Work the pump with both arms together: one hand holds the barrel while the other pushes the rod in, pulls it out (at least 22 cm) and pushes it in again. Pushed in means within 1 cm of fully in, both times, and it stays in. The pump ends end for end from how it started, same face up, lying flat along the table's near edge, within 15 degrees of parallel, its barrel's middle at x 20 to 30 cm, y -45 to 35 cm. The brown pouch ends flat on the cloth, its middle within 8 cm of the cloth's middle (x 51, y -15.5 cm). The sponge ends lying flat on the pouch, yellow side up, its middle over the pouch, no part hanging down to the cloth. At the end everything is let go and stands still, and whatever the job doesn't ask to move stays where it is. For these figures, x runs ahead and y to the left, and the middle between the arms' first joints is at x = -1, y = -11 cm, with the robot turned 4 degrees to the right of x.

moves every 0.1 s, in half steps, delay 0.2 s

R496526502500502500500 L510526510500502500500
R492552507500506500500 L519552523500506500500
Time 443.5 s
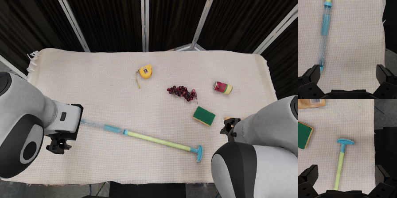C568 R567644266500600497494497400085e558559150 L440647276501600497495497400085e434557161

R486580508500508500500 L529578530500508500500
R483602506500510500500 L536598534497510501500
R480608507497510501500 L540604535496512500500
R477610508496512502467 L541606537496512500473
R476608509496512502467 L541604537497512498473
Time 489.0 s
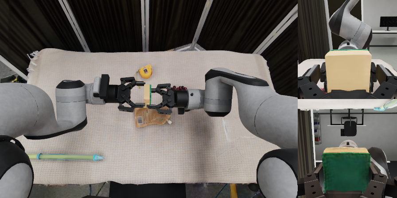C568 R503666319400500499501500400060e577575242 L504656318600499501501500400085e435565241

L509502501
L507502500
L505502499499502502475
L505500499499502502475
L505500499499502502477
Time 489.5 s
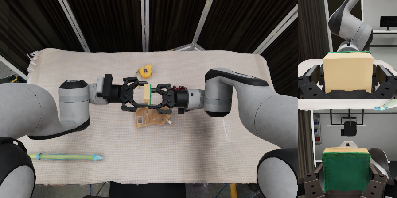C568 R503666319400499499501500400060e577575242 L505656319600500501501500400084e435565241

L505500499499502502491
hold
hold
R503500499498500499525
R503500499498500499525 L496502502
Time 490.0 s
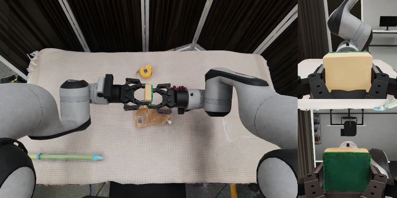C568 R503666319400500499501500400060e577575242 L506656318600500500500499400060e436565241

R532498500500500500523 L483516502500500507500
R563496499500500500510 L470528499499500513500
R564496500 L471526498499500513500
R581492503 L484532491499504522500
R588492504 L497534485498504529500
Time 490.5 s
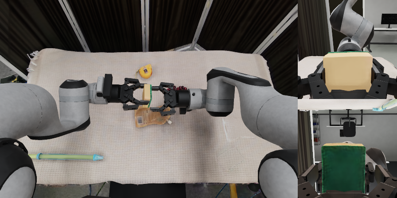C568 R508666318400500499501500400084e579575242 L503658320600504503503499400060e436564240

R593490503 L507538483496506535500
R599490504 L513534482497506537500
R602490503 L512530479496506539500
R601490505 L509530480498504540500
R601490505 L507528479498504540500
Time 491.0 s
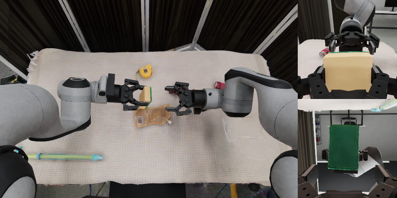C568 R524664318400500499501500400084e584574239 L504665320597523502503497400060e438562237

R599490504 L507528479497504537500
R598492506 L507530479497504537500
R596496506 L508534482496506544500
R593498507 L511538481495506550500
R564504509 L514540483494504554500
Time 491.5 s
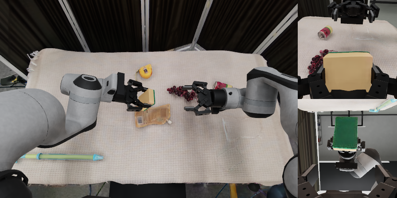C568 R543661318400501500500500400084e589575237 L506670319588547502505496400060e442559231

R536510509 L515538486496504555500
R513514510 L516538488496504555500
R502516508 L513538489496504555500
R500514507 L513540494496504555500
R500514507 L511540497496504555500
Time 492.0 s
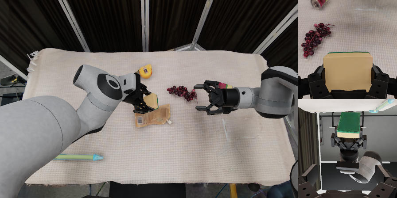C568 R551660318400502500500500400084e592576237 L509677317566575500507494400060e446558227

R500512507 L512542500494504554500
R500510507 L511548501494504554500
R500506504 L508556507494504554500
L507564511493502556500
L507574516493502556500
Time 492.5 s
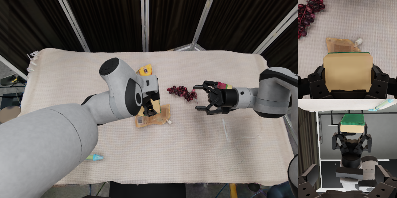C568 R551662319400499499501499400084e593578238 L511681314536593497509494401060e452558226

R499496497 L505580515492502558500
R499496497 L503586515491504560500
R500496496 L500590516491504560500
R500496496 L496600519492504546500
R500496496 L495606520495504534500
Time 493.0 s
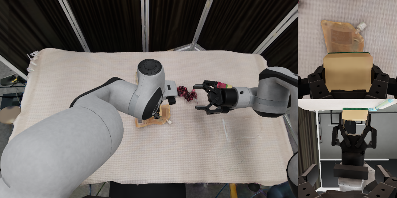C568 R551662319400499499501499400084e593579239 L513690313503600495512495401060e460563230

R500496496 L488598521494504522500
R500496496 L482582520496504516500
R500496496 L482560520498504512500
R500498496 L487542518499504509500
R500498496 L488530516500504507500
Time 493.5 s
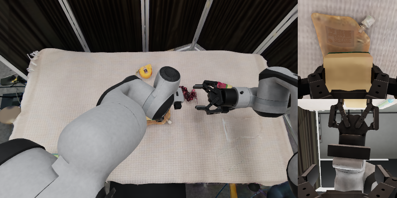C568 R551662319400499499501500400084e593578239 L514703314492599493512494401060e468570236

L490526513499504506500
R499500497 L490526513499504506500
R499502497 L489526512498504508500
L489524512498504508525
L489524512498504508525
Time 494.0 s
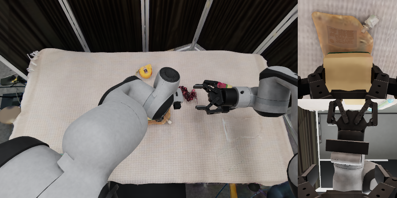C568 R551661319400500499501500400084e593578238 L514703314491599493512494401060e469571237

L490508510499502506524
L493488508497502505512
L495452504
L496420502
L494414499
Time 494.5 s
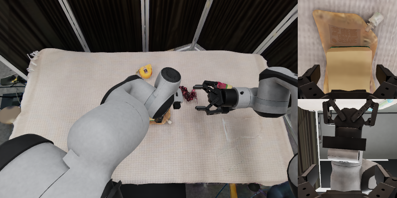C568 R551661319400499499501500400084e593578238 L513704316488599493511494401085e469572238

L491402492
L488402489
L487408486
L487420486
L487438486
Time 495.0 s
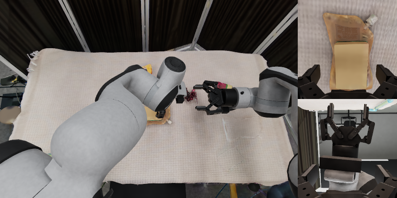C568 R551661319400500499501500400084e593578238 L514690317488599493511494401085e467568235

L487450486
L487458486
L489462487
L489464487
L489464487
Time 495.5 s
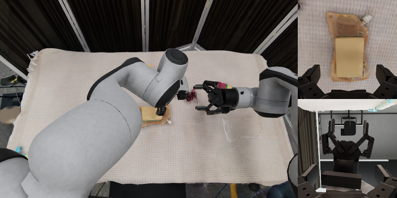C568 R551661319400500499501500400084e593578238 L514683317488599493511494401085e464565232

L489462487
L489462487
L489466487
L487472486
L488478484
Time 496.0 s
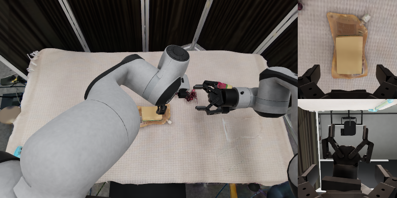C568 R551661319400500499501500400084e593578238 L514679318488599493511494401085e463564231

L488482484
L488484484
L488484484
L489486487
L491488488
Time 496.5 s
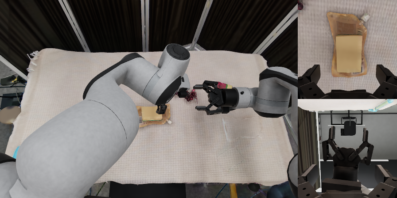C568 R551661319400500499501500400084e593578238 L513678317488599493511494401085e463564230

L494496490
L498500492
L501504494
L503504499
L503504502
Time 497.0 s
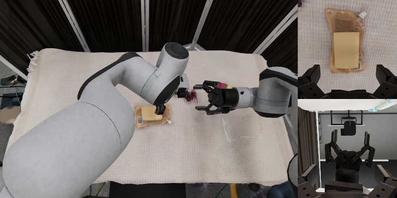C568 R551661319400500499501500400084e593578238 L512676315488599492511493401085e461563229

L502502504
L501502505
L501502505
L501502505
L502502504
L502502504
L502502504
hold
